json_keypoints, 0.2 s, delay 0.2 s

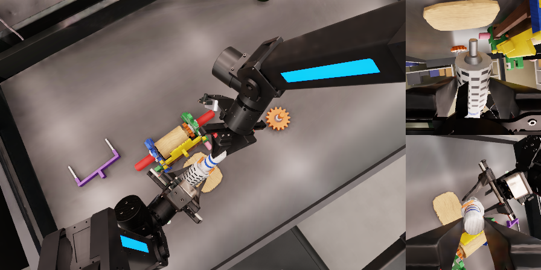R 335 -46 204, -24 64 -73, 32 77 56, 27. L 335 23 107, 20 -93 -32, 98 17 13, 46. Camera 298 22 767, 16 -11 -98, -58 -81 -1
{"right": {"points": [363.8, -122.0, 291.7, 327.4, -63.9, 190.5, 342.4, -27.7, 216.8]}, "left": {"points": [310.7, 134.0, 146.1, 367.0, 28.5, 111.6, 302.6, 17.4, 103.4]}}

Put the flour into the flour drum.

{"right": {"points": [364.5, -119.8, 290.1, 332.7, -51.6, 196.1, 339.0, -36.2, 207.2]}, "left": {"points": [310.6, 133.9, 146.2, 344.6, 24.6, 108.9, 325.0, 21.2, 106.4]}}
